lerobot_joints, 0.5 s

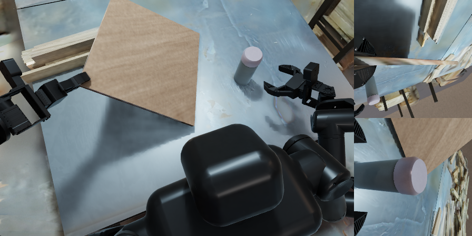R joints 27 -19 -44 -128 -17 37 53, 379 -424 147, 84 36 -41, 39 -92 0, 94. L joints 80 102 92 -97 144 53 7, 502 231 342, 46 -75 -48, -24 -63 74, 14. Camera 31 108 1033, 33 -13 -94, -37 -93 0
{"right_j1.pos": 27.1, "right_j2.pos": -19.3, "right_j3.pos": -43.6, "right_j4.pos": -128.2, "right_j5.pos": -16.7, "right_j6.pos": 37.2, "right_j7.pos": 53.5, "right_grip.pos": 100, "left_j1.pos": 79.6, "left_j2.pos": 101.5, "left_j3.pos": 92.3, "left_j4.pos": -97.2, "left_j5.pos": 144.3, "left_j6.pos": 52.9, "left_j7.pos": 6.6, "left_grip.pos": 15}

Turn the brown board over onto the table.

{"right_j1.pos": 27.1, "right_j2.pos": -19.3, "right_j3.pos": -43.6, "right_j4.pos": -128.2, "right_j5.pos": -16.7, "right_j6.pos": 37.2, "right_j7.pos": 53.5, "right_grip.pos": 100, "left_j1.pos": 93.1, "left_j2.pos": 80.4, "left_j3.pos": 79.1, "left_j4.pos": -122.6, "left_j5.pos": 138.9, "left_j6.pos": 25.7, "left_j7.pos": -9.3, "left_grip.pos": 0}
